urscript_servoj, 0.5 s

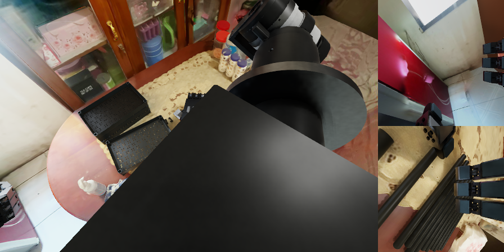R joints 117 -91 -101 17 91 -103 -29, 336 -498 39, -6 -25 -97, 24 94 -26, 32, tips -111 -67 130, -103 -104 129, -78 -122 129, -55 -140 122. L joints -98 -65 -132 78 -52 -101 -18, 612 419 193, 78 54 -32, 52 -84 -13, 114, tips -112 42 144, -162 175 129, -136 197 129, -109 215 122. Torso joints 111. Base. Head -52 62. Camera 19 -49 906, 29 -37 -88, -79 -62 0
servoj([2.0387, -1.5798, -1.7640, 0.3028, 1.5963, -1.8009, -0.5039]) # right
rq_move(183) # right
set_thumb([-0.111, -0.067, 0.130]) # right
set_index([-0.103, -0.104, 0.129]) # right
set_middle([-0.078, -0.122, 0.129]) # right
set_ring([-0.055, -0.140, 0.122]) # right
servoj([-1.7090, -1.1293, -2.3000, 1.3663, -0.9129, -1.7591, -0.3187]) # left
rq_move(0) # left
set_thumb([-0.112, 0.042, 0.144]) # left
set_index([-0.162, 0.175, 0.129]) # left
set_middle([-0.136, 0.197, 0.129]) # left
set_ring([-0.109, 0.215, 0.122]) # left
set_torso([0.111])
set_base([0.000, 0.000, 0.0000])
set_head([-0.9116, 1.0815])

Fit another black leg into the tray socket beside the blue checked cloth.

servoj([1.9264, -1.5662, -1.7943, 0.0438, 1.5935, -1.7619, -0.6222]) # right
rq_move(185) # right
set_thumb([-0.111, -0.067, 0.129]) # right
set_middle([-0.077, -0.121, 0.129]) # right
set_ring([-0.054, -0.139, 0.121]) # right
servoj([-1.7053, -1.1292, -2.2976, 1.3505, -0.9115, -1.7464, -0.3067]) # left
set_thumb([-0.112, 0.041, 0.144]) # left
set_torso([0.114])
set_base([0.000, 0.000, 0.0007])
set_head([-0.9095, 1.0817])
